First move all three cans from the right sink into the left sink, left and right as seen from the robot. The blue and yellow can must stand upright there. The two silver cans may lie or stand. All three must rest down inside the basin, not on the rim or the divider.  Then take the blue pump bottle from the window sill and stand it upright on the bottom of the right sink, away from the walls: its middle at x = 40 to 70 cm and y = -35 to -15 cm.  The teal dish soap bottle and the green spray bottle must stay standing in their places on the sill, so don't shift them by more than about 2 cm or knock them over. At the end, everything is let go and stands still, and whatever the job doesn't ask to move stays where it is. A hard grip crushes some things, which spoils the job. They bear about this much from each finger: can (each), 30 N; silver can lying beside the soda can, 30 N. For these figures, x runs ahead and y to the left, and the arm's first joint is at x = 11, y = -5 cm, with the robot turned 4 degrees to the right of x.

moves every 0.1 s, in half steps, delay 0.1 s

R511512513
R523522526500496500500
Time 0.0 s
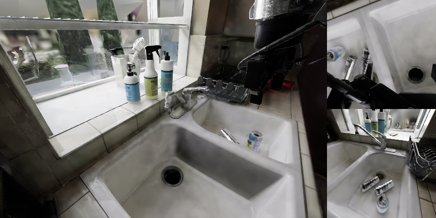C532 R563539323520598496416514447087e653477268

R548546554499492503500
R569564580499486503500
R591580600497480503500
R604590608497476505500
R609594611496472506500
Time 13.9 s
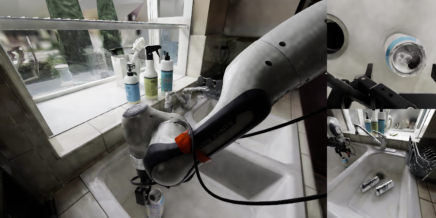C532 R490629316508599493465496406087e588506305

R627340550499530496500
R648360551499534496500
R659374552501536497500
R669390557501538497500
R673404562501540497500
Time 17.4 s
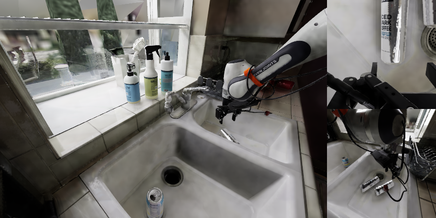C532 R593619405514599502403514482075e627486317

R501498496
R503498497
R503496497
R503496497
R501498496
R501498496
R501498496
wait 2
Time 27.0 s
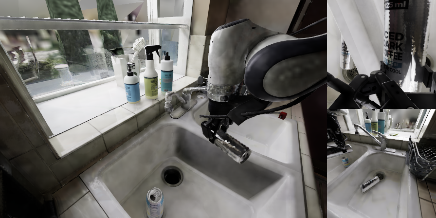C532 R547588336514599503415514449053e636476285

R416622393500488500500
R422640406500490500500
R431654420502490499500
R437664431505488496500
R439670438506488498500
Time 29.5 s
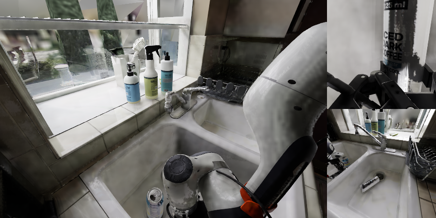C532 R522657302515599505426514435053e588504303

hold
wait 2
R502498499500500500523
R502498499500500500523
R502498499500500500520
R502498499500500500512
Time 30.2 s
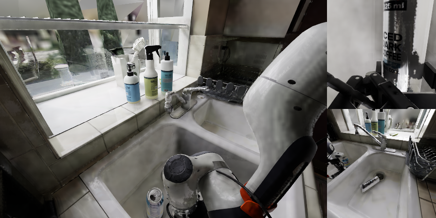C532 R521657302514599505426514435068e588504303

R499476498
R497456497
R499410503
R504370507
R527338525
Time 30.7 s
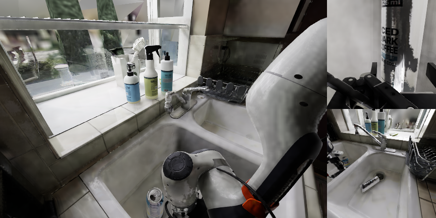C532 R519653303513599506425514435075e591501302

R551320540496500495500
R574318555494500496500
R586324562492500496500
R596332565489502499500
R597338562485504501500
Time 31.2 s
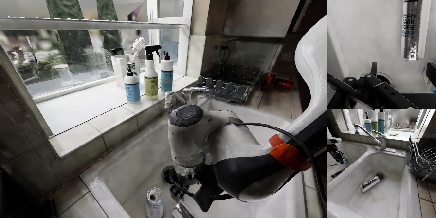C532 R526620316513599506423514437075e612486297

R603350567482508504500
R605358572479510507500
R612378582478512510500
R617394589474512511500
R621424596473514513500
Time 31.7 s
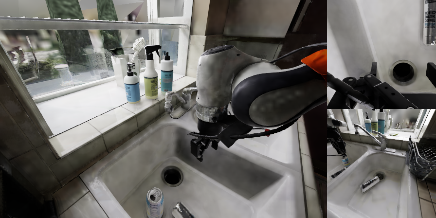C532 R543595334509600497417506444075e632477289

R620448601473514515500
R619480601472514518500
R617502602472514518500
R612520601473514520500
R607528603475514519500
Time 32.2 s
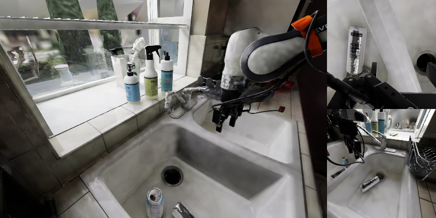C532 R565590356501599486412494454075e640476288

R598542604475514519500
R591554607477512520500
R569578591481510519500
R548598579483508518500
R512612542488504515500
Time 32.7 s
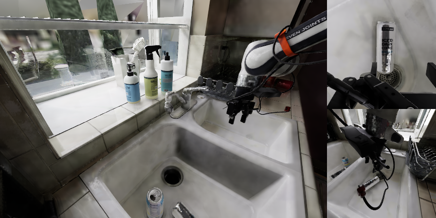C532 R589602377489596475408481466075e639478299

R488618515489502512500
R472598497493498511500
R469576489494498508500
R472542492497498509500
R475518496499498509500
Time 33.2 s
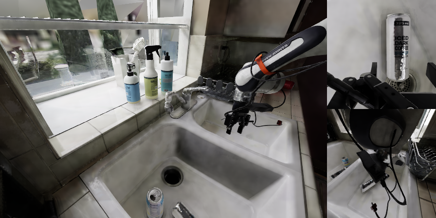C532 R590620378487595471408478469075e633482310

R478502499499498509500
R478496499499498509500
R480496498499498509500
R480496498499498509500
R483496499501498508500
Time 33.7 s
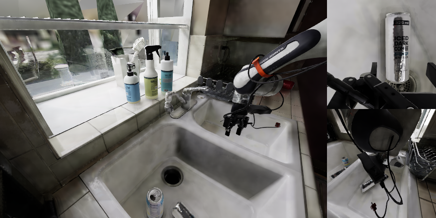C532 R588621377486594470408476468075e632483311

R488498502
R494498502
hold
hold
hold
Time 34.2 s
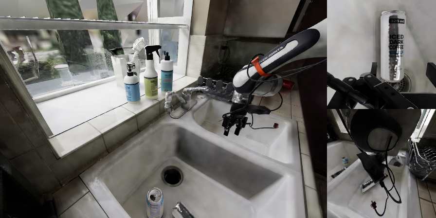C532 R587620377484594471409474467075e631483312

R499520492
R498542482
R494580468
R492612456499498498500
R490622457
R488620460
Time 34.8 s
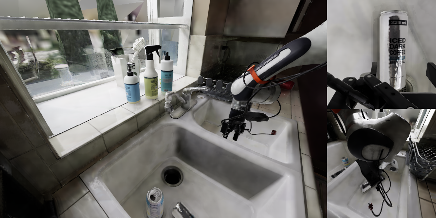C532 R585632373483594471409473467075e628485315

R490594472
R493570479
R496544489
R496526493
R497514497
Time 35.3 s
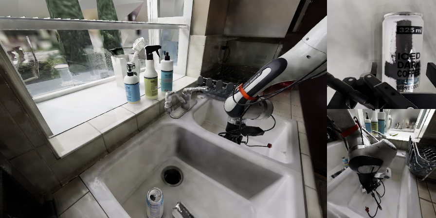C532 R584645368484594471409474467075e623490322

R497508499
R497506499
R499506498
R499506498
R499506498
R500504500500500500477
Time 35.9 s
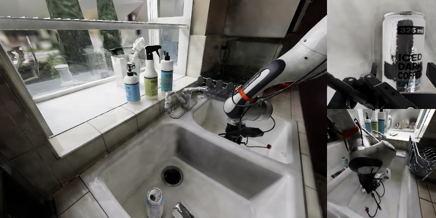C532 R584646368484594471409474467075e622491323

R500502500500500500477
R501500502500500500480
R501498502500500500489
hold
hold
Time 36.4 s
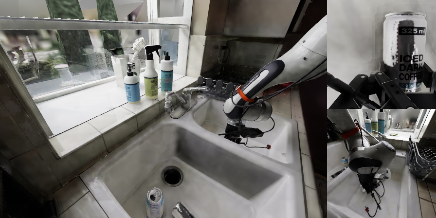C532 R583646368484594471409474467053e622491323

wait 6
R504484505
R505470509
R510436518
R515404525
R520382527
R524372528
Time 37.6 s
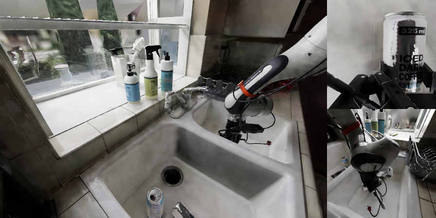C532 R584638373482594471410473466053e625488320

R525390517
R522412509498500494500
R521446499497502492500
R518470496497502492500
R517486494497502492500
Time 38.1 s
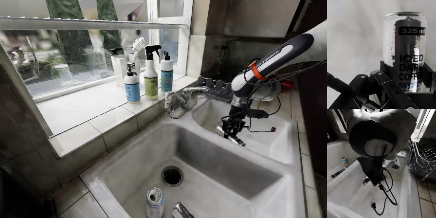C532 R585624376481594472410472466053e630483313

R517492494497502492500
R517492494497502492500
R517492494497502492500
R513492496498502494500
R508490497
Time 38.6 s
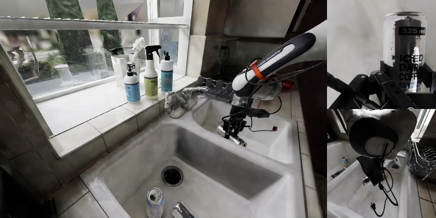C532 R587624376483594471410473466053e631483312

R501492497
R499494498
hold
hold
hold
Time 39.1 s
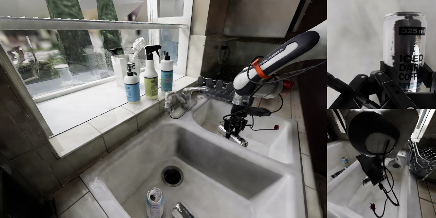C532 R587622376484594471409474467053e632482311

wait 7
R494482496500498500500
R490462491501494497500
R483420476503488495500
R474382467504484492500
R466348456505478490500
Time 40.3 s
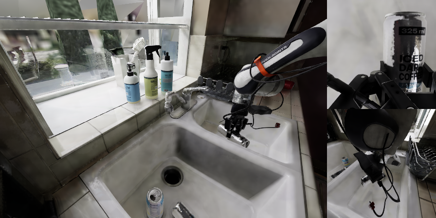C532 R587618374487594470410476463053e633481308

R463328451507472489500
R454330439508468487500
R447338429510466486500
R429374408509464484500
R414408390511462484500
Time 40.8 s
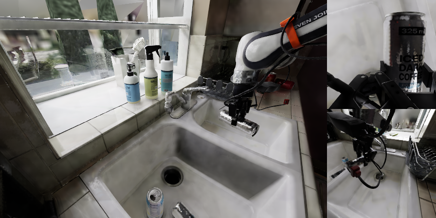C532 R579588363500596473417485446053e641476291

R402460377510462486500
R395498371510464486500
R396536373509468489500
R401562375509472489500
R405590388506480494500
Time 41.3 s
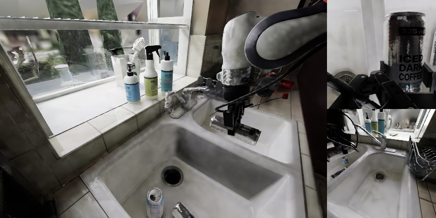C532 R562582339515597482431497427053e641476283

R407612398503486497500
R420638419500494500500
R430658435
R451674462
R468684481
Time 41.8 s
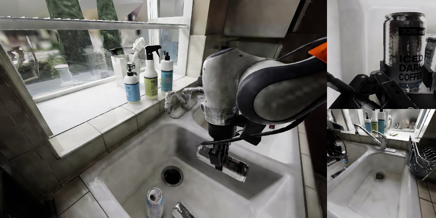C532 R548605320518597486437501422053e629478290

R479690494
R485692499
R485686501
R485678501
R485652501
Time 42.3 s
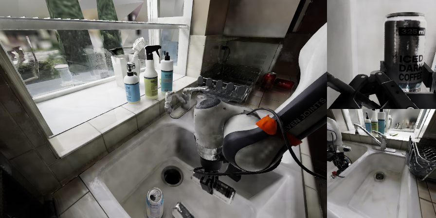C532 R548635319518597486437500422053e614486302

R482628502
R478594503
R479570505
R479548505
R483534506
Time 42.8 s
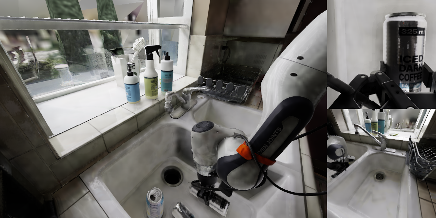C532 R548654319519597484437499423053e602495312

R485524505
R487520506
R487516506
R487516506
R489516506
R489516506
